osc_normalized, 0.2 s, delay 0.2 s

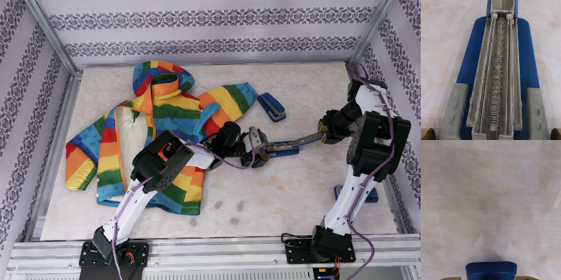R 361 -370 60, -5 34 -94, -100 -9 2, 25. L 340 -176 11, 16 -91 -38, -98 -18 1, 59. Camera -150 8 953, 49 1 -87, -2 -100 -1

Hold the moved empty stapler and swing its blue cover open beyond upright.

[0.002, 0.000, 0.002, -0.005, -0.003, -0.002, 0.56, 0.004, 0.000, 0.000, 0.000, 0.000, 0.000, 0.05]
